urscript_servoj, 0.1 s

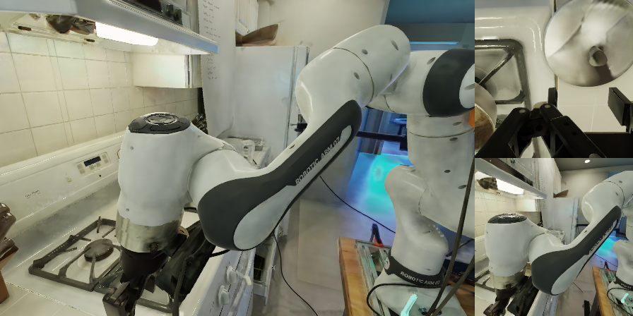R joints 34 22 3 -101 -14 132 46, 569 395 131, 22 -1 -97, -1 100 -2, 52. Camera 322 636 520, 28 -90 -33, -95 -31 4
servoj([0.5937, 0.3815, 0.0583, -1.7665, -0.2445, 2.3082, 0.7977])
rq_move(95)

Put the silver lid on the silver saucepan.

servoj([0.5990, 0.4177, 0.0702, -1.7095, -0.2013, 2.2498, 0.8243])
rq_move(96)
